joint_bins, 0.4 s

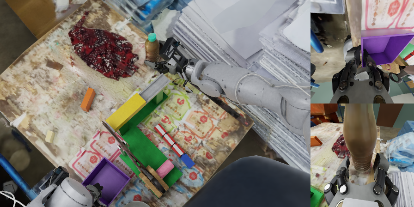R joints -43 -48 19 -52 -28 -9 -27, 609 -294 41, 91 36 -18, 37 -93 0, 73. L joints -17 -59 47 -104 -77 36 -6, 346 139 39, 3 -14 -99, 20 -97 14, 3. Camera 205 23 998, 25 -21 -95, -64 -77 0

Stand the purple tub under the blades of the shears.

117 150 128 98 132 137 126 153 116 133 126 121 126 134 122 0
